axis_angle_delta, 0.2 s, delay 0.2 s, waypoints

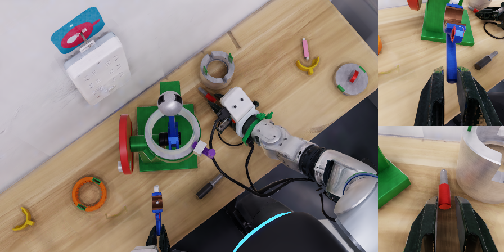R 316 -152 10, 87 16 -46, 17 -98 -3, 14. L 161 104 92, 70 -57 -42, -55 -82 19, 10. Camera 127 59 1050, 17 -12 -98, -60 -80 0

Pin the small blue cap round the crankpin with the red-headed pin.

right position: 0.3 0.1 0.1; rotation: -0.40 -0.43 0.81 1.6; gripper: 0.0
left position: 0.0 0.0 0.0; rotation: 0.93 0.26 -0.25 0.4; gripper: 0.0
